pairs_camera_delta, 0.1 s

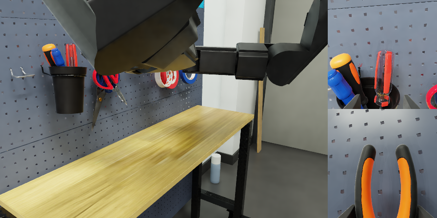R -89 -278 815, -68 -73 11, 42 -26 87, 50. L -158 -127 583, -82 -18 55, 57 -15 81, 37. Camera 348, 0 -96 -28

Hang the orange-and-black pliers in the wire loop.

R: position x=-4 y=+3 z=+6 rotation rx=-0.9 ry=+0.5 rz=+1.0 grip=-41 | L: position x=+0 y=+0 z=+0 grip=+1
